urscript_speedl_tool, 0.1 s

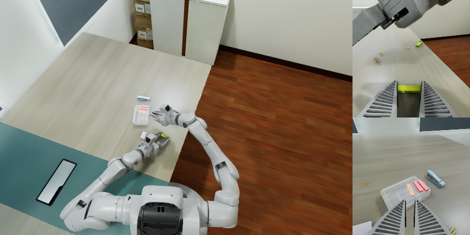R -125 1158 750, -67 55 49, 59 0 81, 17. L -54 1227 631, 51 49 71, 81 0 -58, 48. Camera 1244, 2 85 53, 100 -2 0

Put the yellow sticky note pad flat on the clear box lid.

speedl(in_tool([-0.130, 0.145, -0.164, -0.37, 0.07, 0.24]), a=5) # right
rq_move(194) # right
speedl(in_tool([0.038, -0.001, -0.021, 0.00, 0.00, 0.00]), a=5) # left
rq_move(163) # left
